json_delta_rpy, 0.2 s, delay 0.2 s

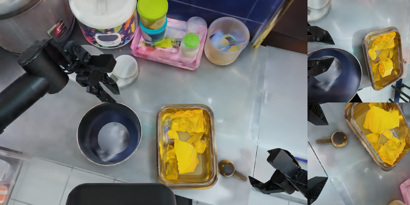R 234 -397 162, 30 32 -90, 81 -59 6, 103. L 430 118 196, -24 -46 -85, -96 24 15, 29. Camera 141 -48 1115, 29 2 -96, 8 -100 0

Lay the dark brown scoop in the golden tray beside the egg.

{"right": {"position": {"x": -0.2, "y": 0.1, "z": 0.3}, "rotation": {"roll": -0.4, "pitch": 0.0, "yaw": 0.0}}, "left": {"grip": 0.29}}
